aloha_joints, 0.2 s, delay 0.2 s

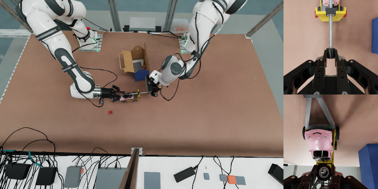R joints 4 41 18 -103 71 128 44, 560 -119 99, -12 86 -50, -99 -13 0, 31. L joints -24 31 -11 -108 -16 150 60, 537 96 102, 3 -32 -95, -99 -13 1, 20. Camera 839 28 932, -32 0 -95, -2 100 1
[-0.420, 0.536, -0.201, -1.891, -0.271, 2.614, 1.051, 0.23, 0.065, 0.712, 0.319, -1.805, 1.235, 2.240, 0.774, 0.35]

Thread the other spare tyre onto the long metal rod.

[-0.420, 0.536, -0.201, -1.891, -0.271, 2.614, 1.051, 0.00, 0.086, 0.731, 0.325, -1.776, 1.242, 2.261, 0.786, 0.00]
